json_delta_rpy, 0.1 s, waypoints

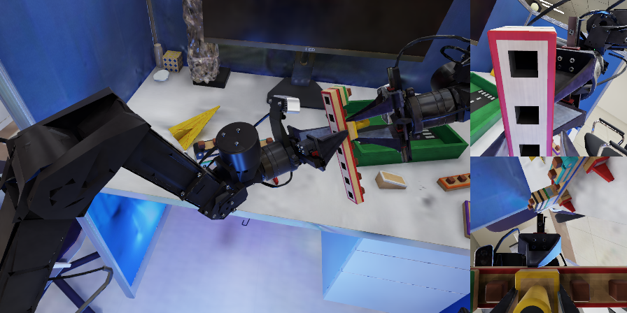R 343 -210 212, 13 89 -44, -38 -36 -85, 31. L 335 -178 206, 34 -91 25, -86 -20 47, 39. Camera -57 8 536, 71 -2 -71, 0 -100 3

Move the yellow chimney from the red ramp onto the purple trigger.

{"right": {"position": {"x": 0.1, "y": 0.1, "z": 0.5}, "rotation": {"roll": -0.3, "pitch": 0.0, "yaw": -0.1}, "grip": 0.00}, "left": {"position": {"x": 0.2, "y": -1.3, "z": -2.6}, "rotation": {"roll": 0.8, "pitch": 0.1, "yaw": 0.1}, "grip": 0.00}}
